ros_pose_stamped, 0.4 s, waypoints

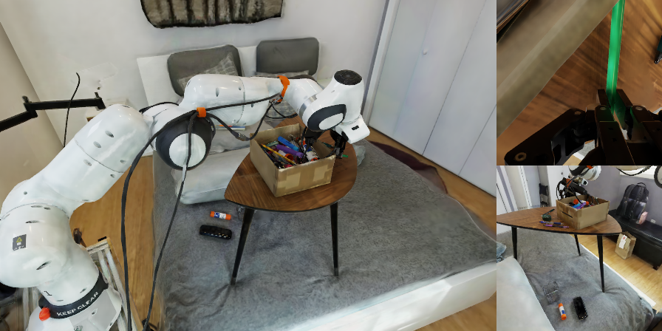R 867 -77 27, 37 16 -92, 79 46 40, 8. Camera 138 -533 552, 47 66 -58, 81 -58 -1
pose: {position: {x: 0.8671, y: -0.0768, z: 0.0271}, orientation: {x: 0.491, y: 0.846, z: 0.165, w: 0.123}}
gripper: {position: 0.0078}

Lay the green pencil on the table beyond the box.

pose: {position: {x: 0.8736, y: -0.0715, z: 0.0199}, orientation: {x: 0.491, y: 0.844, z: 0.174, w: 0.128}}
gripper: {position: 0.0002}
